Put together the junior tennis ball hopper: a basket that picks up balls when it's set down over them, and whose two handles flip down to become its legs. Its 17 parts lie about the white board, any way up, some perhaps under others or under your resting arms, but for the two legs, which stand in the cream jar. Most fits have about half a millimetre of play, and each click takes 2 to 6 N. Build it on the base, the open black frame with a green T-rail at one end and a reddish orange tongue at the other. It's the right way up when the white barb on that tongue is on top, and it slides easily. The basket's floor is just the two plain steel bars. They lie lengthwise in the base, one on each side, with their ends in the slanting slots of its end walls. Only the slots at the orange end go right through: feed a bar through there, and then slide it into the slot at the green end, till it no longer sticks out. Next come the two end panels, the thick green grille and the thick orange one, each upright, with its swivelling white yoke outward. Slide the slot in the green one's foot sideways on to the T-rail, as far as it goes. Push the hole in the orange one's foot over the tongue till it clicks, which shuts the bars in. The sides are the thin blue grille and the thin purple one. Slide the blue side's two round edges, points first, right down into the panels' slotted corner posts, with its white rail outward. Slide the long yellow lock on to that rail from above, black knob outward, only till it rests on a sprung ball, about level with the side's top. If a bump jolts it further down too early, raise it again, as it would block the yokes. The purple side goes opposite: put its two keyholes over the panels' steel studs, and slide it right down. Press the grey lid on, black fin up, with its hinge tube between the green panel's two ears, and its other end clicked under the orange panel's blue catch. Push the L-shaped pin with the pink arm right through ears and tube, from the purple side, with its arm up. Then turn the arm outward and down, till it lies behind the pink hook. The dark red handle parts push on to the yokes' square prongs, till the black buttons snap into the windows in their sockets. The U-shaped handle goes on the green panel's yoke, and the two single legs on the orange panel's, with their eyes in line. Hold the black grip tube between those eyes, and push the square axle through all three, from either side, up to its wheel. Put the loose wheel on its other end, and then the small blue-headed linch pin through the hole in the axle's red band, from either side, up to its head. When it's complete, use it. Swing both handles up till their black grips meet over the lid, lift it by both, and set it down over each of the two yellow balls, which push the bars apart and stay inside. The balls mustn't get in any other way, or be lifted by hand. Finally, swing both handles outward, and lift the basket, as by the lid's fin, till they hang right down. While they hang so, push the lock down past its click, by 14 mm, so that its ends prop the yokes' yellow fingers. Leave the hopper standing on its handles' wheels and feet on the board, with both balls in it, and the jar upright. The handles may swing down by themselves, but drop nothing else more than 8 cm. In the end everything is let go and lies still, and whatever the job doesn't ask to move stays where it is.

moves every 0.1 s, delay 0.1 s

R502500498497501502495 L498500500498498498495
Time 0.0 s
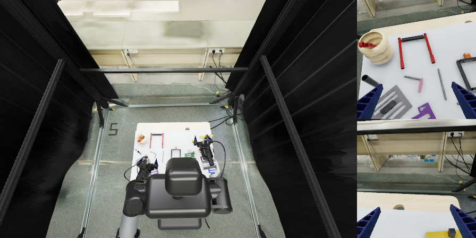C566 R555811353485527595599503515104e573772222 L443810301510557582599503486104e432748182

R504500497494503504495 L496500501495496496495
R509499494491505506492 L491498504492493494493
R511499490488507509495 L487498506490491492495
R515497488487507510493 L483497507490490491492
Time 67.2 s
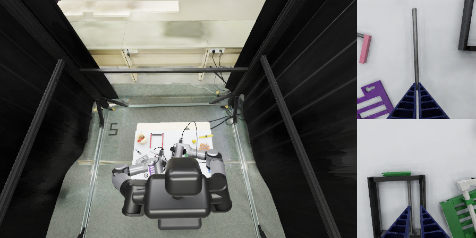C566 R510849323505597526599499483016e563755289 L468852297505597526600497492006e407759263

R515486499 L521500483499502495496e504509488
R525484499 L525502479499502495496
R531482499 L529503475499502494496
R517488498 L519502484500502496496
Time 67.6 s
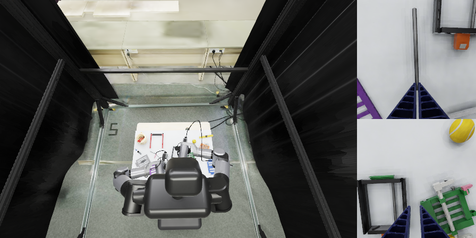C566 R519842323505596526599500483016e574752289 L477852289513596524599490489006e409762259

R517489499 L515503486499502496496
R525485499 L519503485499502495496
R531482500 L521505482499503495496
R517489499 L513504489500502497496
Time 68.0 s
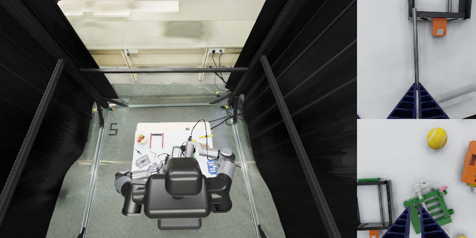C566 R529837323505596526599500483016e584748288 L485853283520595523598483486006e411765256

R518489499e517495492 L505506495
R525485499 L503509498
R531482500 L503510497
R517488500 L501506498
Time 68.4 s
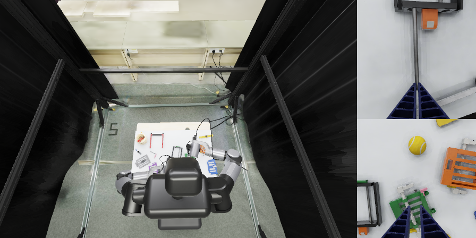C566 R539831323505597526599500483016e593743286 L488856281522595523597482484006e413766254

R518489499 L501505499
R525485498 L501505500
R532482500 L501506500
R517489500 L500504500
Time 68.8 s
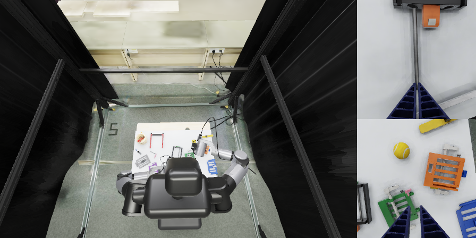C566 R549825323505597526599500483016e601737283 L488858281522595523597482484006e413767254

R517490500
R520487499
R523487501
R516490500e511492489
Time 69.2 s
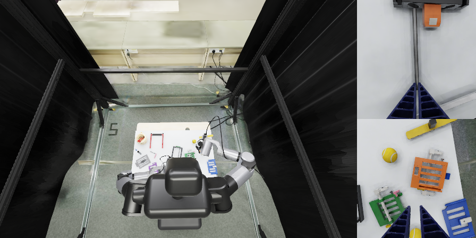C566 R558820324505597526599500483016e608731279 L488859281522595523597482484006e414767254

R513492500e508495491
R510494500
R508495500
R506496500
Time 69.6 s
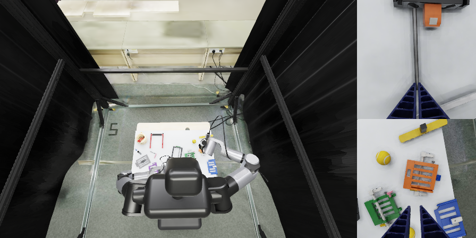C566 R563817324505596526599500483016e612727276 L488859281522595523597482484006e414767254

R505496500
R504497500
R504497500
R504497500
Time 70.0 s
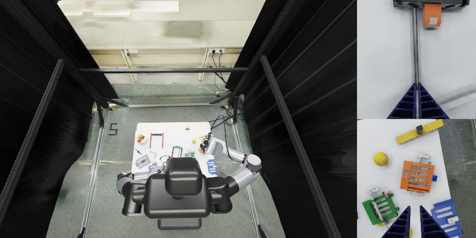C566 R566816324505596526599500483016e613725275 L488859281522595523597482484006e414767254

R504497500
R502498500
hold
hold
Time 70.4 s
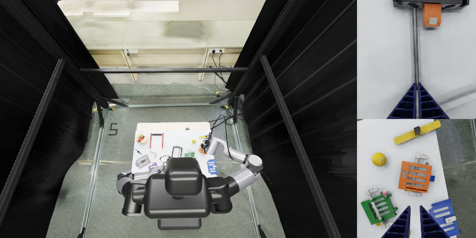C566 R567815324505596526599500483016e614724274 L488859281522595523597482484006e414767254

hold
hold
L500499500
L501499499500500499496
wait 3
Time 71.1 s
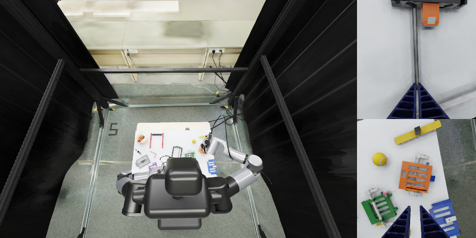C566 R567815324504597526599500483016e614724274 L488859281522595523597481484006e413767254

hold
hold
hold
L499500501
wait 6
L500501500
L500501500
L500501500
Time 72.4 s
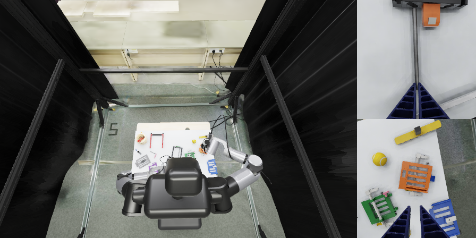C566 R567815324504597526599500483016e614724274 L488859281523595523597481484006e413767254

hold
hold
L501500500
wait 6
L500500502
L500500503
L501500503
L501500502
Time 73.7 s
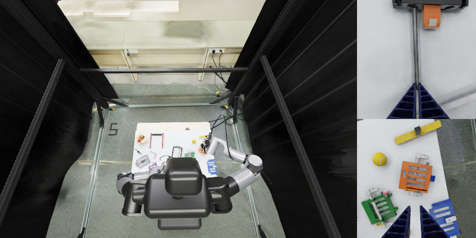C566 R567815324504597526599500483016e614724274 L488859282522595523597481484006e414767254

L501500502
L501500503
L501499503
L501499503
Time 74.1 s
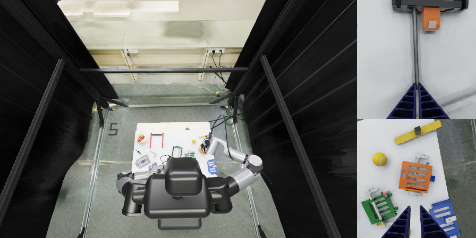C566 R567815324504597526599500483016e614724274 L488859282522595523597481484006e414767255

L501500503
L501500503
L502500503
L502500503
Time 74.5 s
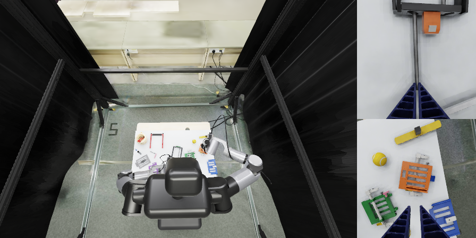C566 R567815324504597526599500483016e614724274 L488859283522595523597481484006e414767255

L501499502
hold
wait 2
L502500506
L503500512
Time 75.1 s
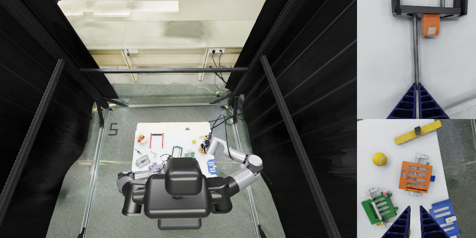C566 R567815324504597526599500483016e614724274 L489859284522595523597481484006e415767256

L503500516
L503500515
L503500515
L504500515
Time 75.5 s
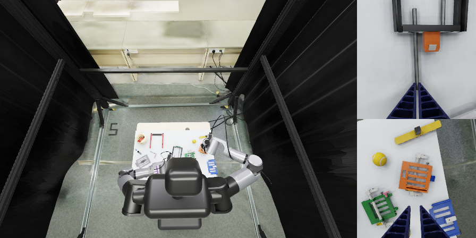C566 R567815324504597526599500483016e614724274 L490859290522595523597481484006e416766259

L503500514
L503500512
L502500509
L502500505
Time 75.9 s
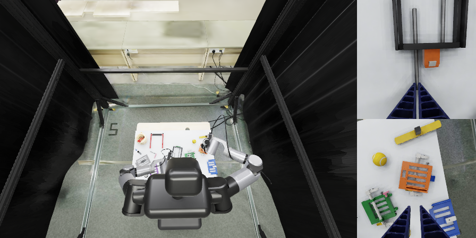C566 R567815324504597526599500483016e614724274 L490859295522595523597481484006e417766262

L501500504
L502500505
L502500506
L502500506
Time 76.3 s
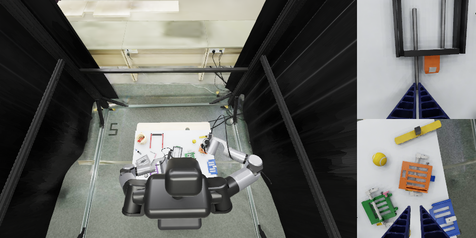C566 R567815324504597526599500483016e614724274 L491859297522595523597481484006e418765264

L502500506
L502500504
hold
hold
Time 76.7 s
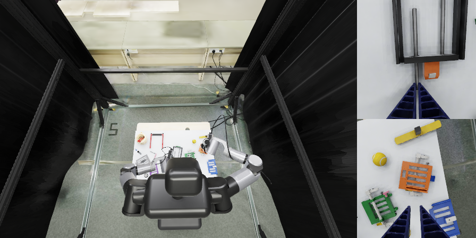C566 R567815324504597526599500483016e614724274 L491859299522595523597481484006e419765265

hold
hold
L500500500500500500518
L500500500500500500518
L500500500500500500513
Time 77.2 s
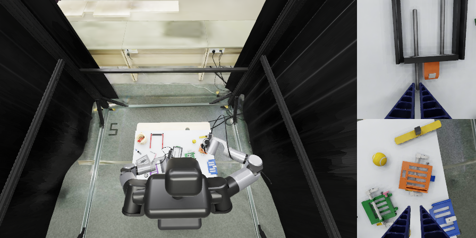C566 R567815324504597526599500483016e614724274 L491859299522595523597481484015e419765265

hold
hold
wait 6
L499495499
L497490498
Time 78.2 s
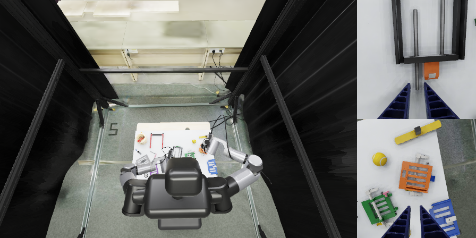C566 R567815324504597526599500483016e614724274 L491858299522595523597481484022e419765265

L495483497
L495478497500500501500
L501479511500500505493
L506484524500500508493
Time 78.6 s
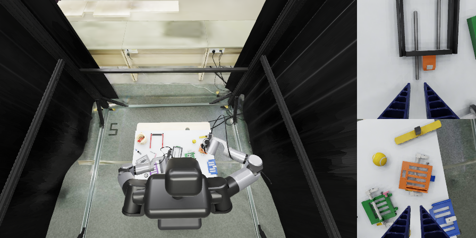C566 R567815324504597526599500483016e614724274 L490852298520595523597483484021e417764266

L508488524501501507500
L504495520501500506500
L504498517500500506500
L503499516500500505500
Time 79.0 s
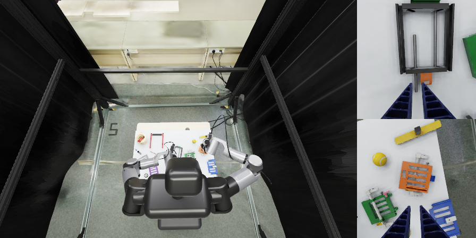C566 R567815324504597526599500483016e614724274 L492848307511597523598492484016e425763274

L502499513501500504500e514502504
L501500510501500504500e512502502
L501500507
L499500506500500502500
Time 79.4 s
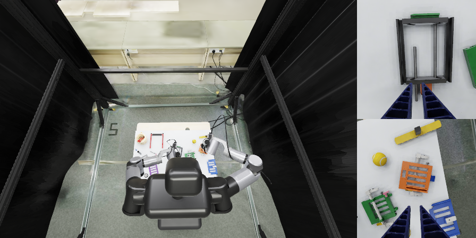C566 R567815324504597526599500483016e614724274 L494847312507597523599497483016e430763276

L499502504
L500504503
L500505502
L500505502500499501500
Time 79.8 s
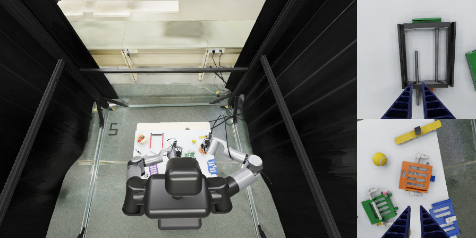C566 R567815324504597526599500483016e614724274 L494848314505597523599499483016e432763277

L500505502
L500502501
L499501501
hold
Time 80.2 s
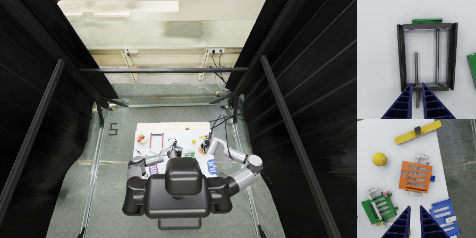C566 R567815324504597526599500483016e614724274 L494849314504597523599499484016e433763277

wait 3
L500502500
L500504501
L500504500
L499504500
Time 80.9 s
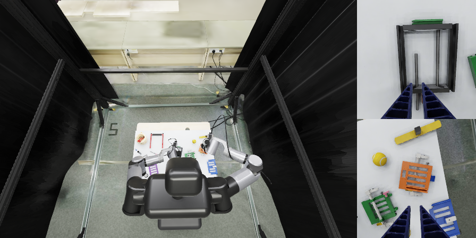C566 R567815324504597526599500483016e614724274 L494850314504597523599499484016e434763277

L500505500
L499506501
L499504500
L499505500500501500500
